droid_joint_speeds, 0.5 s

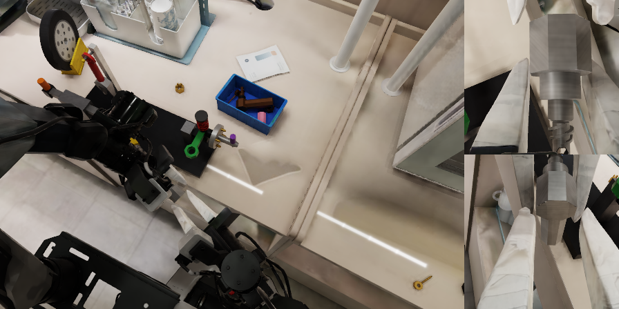R joints 62 144 -46 -89 4 -21, 241 163 101, 40 90 -15, 87 -33 36, 27. L joints -9 109 -43 13 -34 105, 265 200 82, 12 -54 -83, -87 35 -35, 37. Camera 145 13 695, 35 17 -92, 44 -90 0

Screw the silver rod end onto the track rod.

[0.00, 0.00, 0.00, 0.00, 0.00, 0.00, 1.00, -0.03, 0.04, 0.04, -0.10, 0.01, -0.04, 0.63]
